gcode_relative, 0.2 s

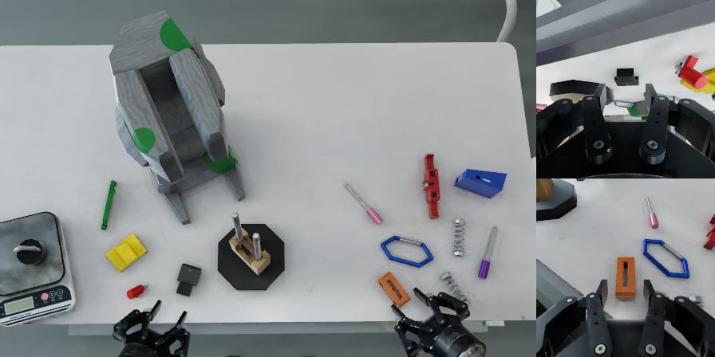R 233 -242 41, 61 46 -65, 60 -80 0, 50. L 203 201 51, 70 -27 -66, 36 93 0, 48. Camera 141 18 1183, 28 1 -96, 2 -100 0

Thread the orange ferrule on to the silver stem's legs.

T1 G91 G1 X10.0 Y6.8 Z-9.4 A0.0 B-0.3 C-0.3 S50.3
T2 G91 G1 X0.0 Y0.0 Z0.0 A0.0 B0.0 C0.0 S47.3
